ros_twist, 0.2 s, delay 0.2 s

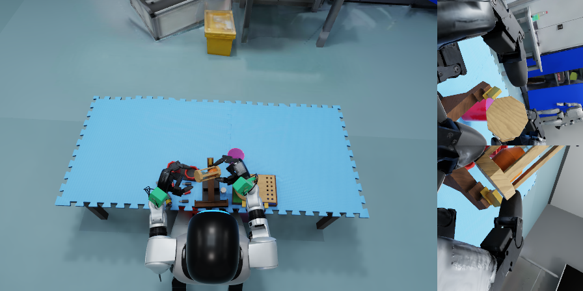R 321 -8 177, -3 96 -26, 80 18 57, 44, tips 4 61 127, 1 113 121, -42 46 51. L 278 88 211, 5 -99 11, -87 -10 -48, 58, tips -9 -53 130, -10 -120 126, -46 -48 60. Camera -132 -2 1105, 52 -1 -85, 1 -100 2

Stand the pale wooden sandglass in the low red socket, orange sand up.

right_twist: {linear: {x: -0.004, y: 0.029, z: -0.002}, angular: {x: -0.39, y: -0.28, z: 0.02}}
right_gripper: {position: 0.000}
right_thumb: {thumb_x: 0.000, thumb_y: 0.000, thumb_z: 0.000}
right_index: {index_x: 0.000, index_y: 0.000, index_z: 0.000}
right_middle: {middle_x: 0.000, middle_y: 0.000, middle_z: 0.000}
left_twist: {linear: {x: -0.082, y: 0.071, z: 0.027}, angular: {x: 0.04, y: 0.00, z: 0.11}}
left_gripper: {position: 0.064}
left_thumb: {thumb_x: 0.000, thumb_y: 0.000, thumb_z: 0.000}
left_index: {index_x: 0.000, index_y: 0.000, index_z: 0.000}
left_middle: {middle_x: 0.000, middle_y: 0.000, middle_z: 0.000}
